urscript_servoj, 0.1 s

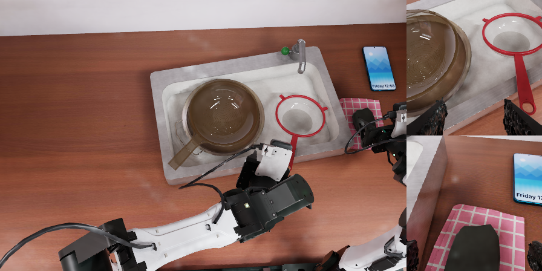R joints -41 106 43 25 -44 -29, 385 -434 82, 89 15 -43, 16 -99 0, 83. L joints -70 99 65 -15 -42 -31, 259 -111 163, 80 -23 -56, -32 -94 -8, 43. Camera 19 34 909, 38 -1 -93, -4 -100 -1
servoj([-0.7207, 1.8532, 0.7509, 0.4392, -0.7744, -0.5003]) # right
rq_move(15) # right
servoj([-1.2144, 1.7240, 1.1378, -0.2627, -0.7247, -0.5469]) # left
rq_move(131) # left

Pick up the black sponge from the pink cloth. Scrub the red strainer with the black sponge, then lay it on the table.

servoj([-0.7219, 1.8542, 0.7555, 0.4369, -0.7770, -0.5008]) # right
rq_move(16) # right
servoj([-1.2320, 1.8399, 1.2987, -0.3195, -0.6899, -0.6025]) # left
rq_move(147) # left
